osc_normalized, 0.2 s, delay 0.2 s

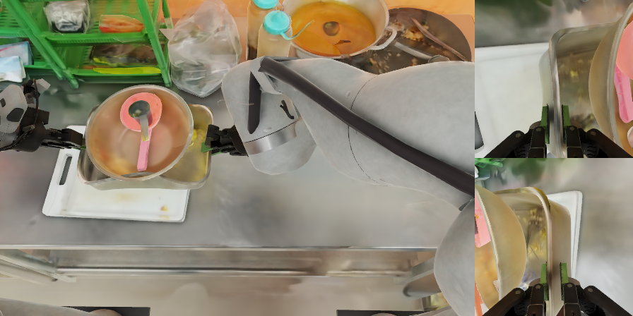R 403 74 146, 18 67 -72, 0 -73 -68, 17. L 416 363 132, 22 -58 -78, -19 -81 55, 18. Camera 2 -10 924, 43 3 -90, 1 -100 -2

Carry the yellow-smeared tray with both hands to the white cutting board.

[-0.022, 0.131, -0.018, 0.000, 0.001, -0.008, 1.00, -0.011, 0.131, -0.021, -0.003, -0.002, -0.011, 1.00]
